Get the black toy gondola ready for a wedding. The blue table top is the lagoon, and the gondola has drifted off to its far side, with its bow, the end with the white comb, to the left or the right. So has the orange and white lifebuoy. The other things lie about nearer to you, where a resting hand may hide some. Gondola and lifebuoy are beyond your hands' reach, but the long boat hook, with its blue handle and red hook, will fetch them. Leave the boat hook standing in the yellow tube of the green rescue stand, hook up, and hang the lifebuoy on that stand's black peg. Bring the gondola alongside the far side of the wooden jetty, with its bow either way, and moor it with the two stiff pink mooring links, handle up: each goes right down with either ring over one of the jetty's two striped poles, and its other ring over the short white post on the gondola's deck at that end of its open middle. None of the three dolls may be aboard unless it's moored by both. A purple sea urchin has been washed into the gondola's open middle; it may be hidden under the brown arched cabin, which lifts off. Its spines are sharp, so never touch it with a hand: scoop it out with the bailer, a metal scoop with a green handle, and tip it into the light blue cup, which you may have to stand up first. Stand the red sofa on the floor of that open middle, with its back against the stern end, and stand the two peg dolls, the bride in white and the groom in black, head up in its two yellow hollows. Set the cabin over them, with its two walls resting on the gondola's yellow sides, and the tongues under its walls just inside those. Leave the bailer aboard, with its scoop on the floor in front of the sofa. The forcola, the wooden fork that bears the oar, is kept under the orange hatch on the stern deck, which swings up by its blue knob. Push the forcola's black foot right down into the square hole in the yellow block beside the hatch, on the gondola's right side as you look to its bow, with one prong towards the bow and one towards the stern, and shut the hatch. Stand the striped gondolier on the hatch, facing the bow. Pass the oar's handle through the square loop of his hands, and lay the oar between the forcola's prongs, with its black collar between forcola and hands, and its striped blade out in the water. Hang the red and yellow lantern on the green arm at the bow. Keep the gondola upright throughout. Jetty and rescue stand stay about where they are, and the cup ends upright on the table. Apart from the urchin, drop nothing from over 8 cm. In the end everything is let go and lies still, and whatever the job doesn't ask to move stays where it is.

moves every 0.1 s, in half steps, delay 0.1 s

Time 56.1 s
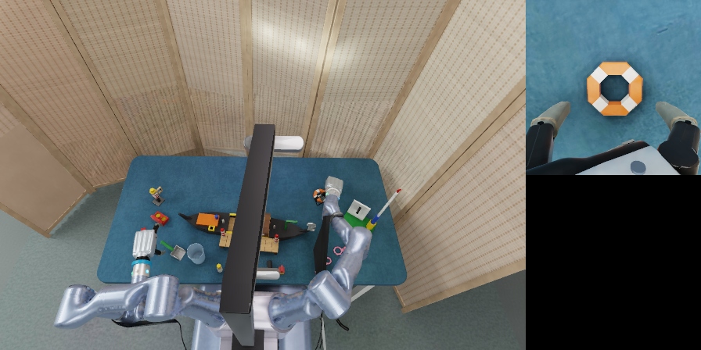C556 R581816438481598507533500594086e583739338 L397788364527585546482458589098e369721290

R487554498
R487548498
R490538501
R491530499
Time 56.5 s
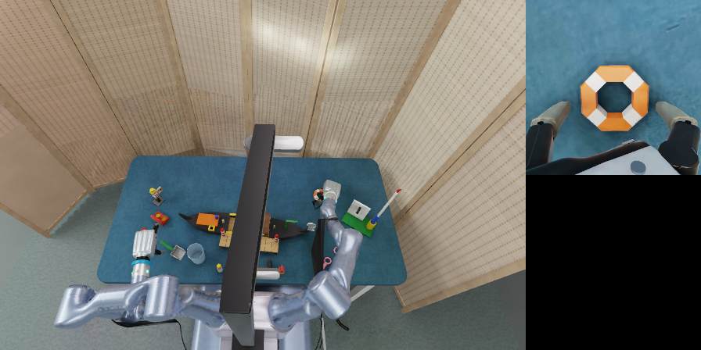C556 R580825438480598507533500594086e577745339 L397788364527585546482458589098e369721290

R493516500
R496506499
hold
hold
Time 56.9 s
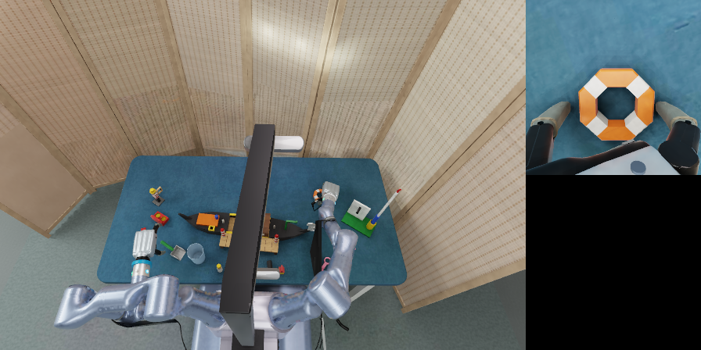C556 R580828438480598507533500595086e574747339 L397788364527585546482458589098e369721290

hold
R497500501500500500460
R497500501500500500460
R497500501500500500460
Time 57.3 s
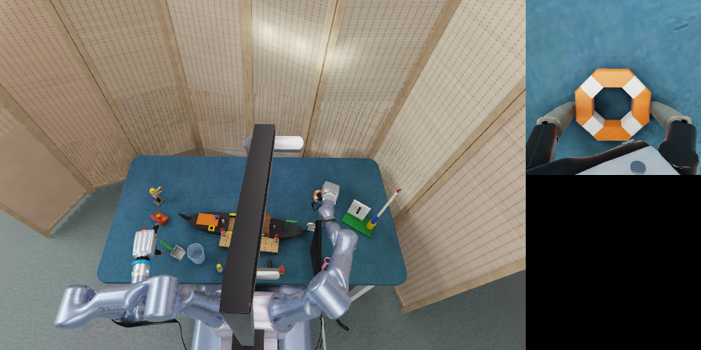C556 R579828438481598507533500595071e574747339 L397788364527585546482458589098e369721290

R499500502500500500460
R500500500500500500460
R500500500500500500460
R500486500
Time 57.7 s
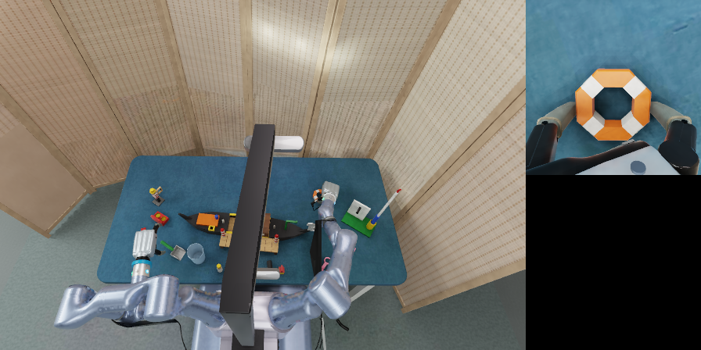C556 R579828438481598507533500595071e574747339 L397788364527585546482458589098e369721290

R501472498
R506452499
R510440499
R511458502
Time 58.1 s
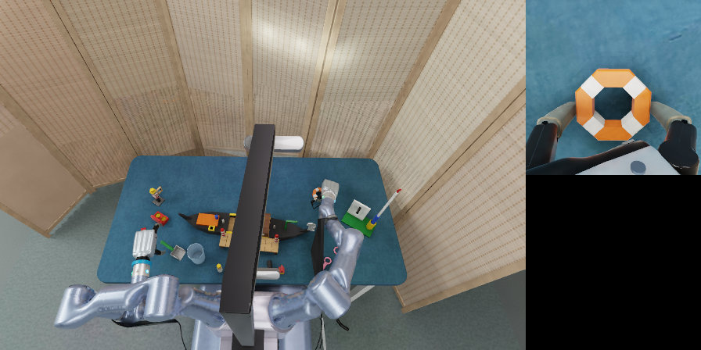C556 R578822438480598506532500595071e578744338 L397788364527585546482458589098e369721290

R511484502
R507500497
R504502498
R506502499
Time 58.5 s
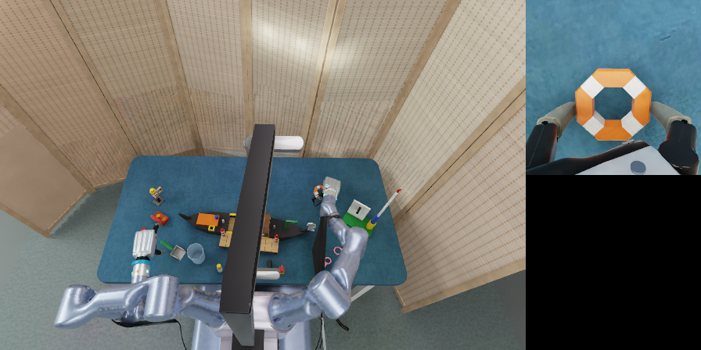C556 R578818438480598507532500595071e581741339 L397788364527585546482458589098e369721290

R506500499
hold
hold
R506500499
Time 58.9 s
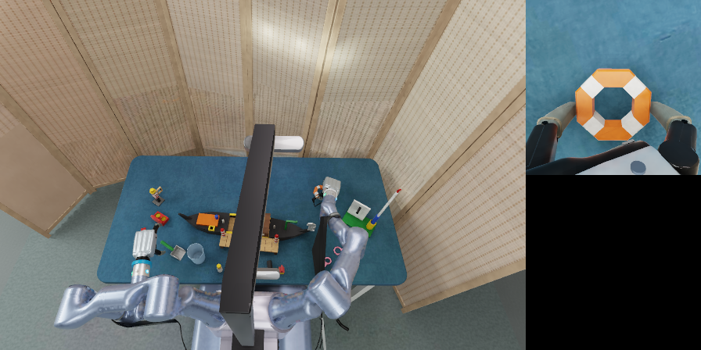C556 R579818438480598507532500595071e581741338 L397788364527585546482458589098e369721290

R506500499
R504502498
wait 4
R506494487501494491490
R512490475501486481490
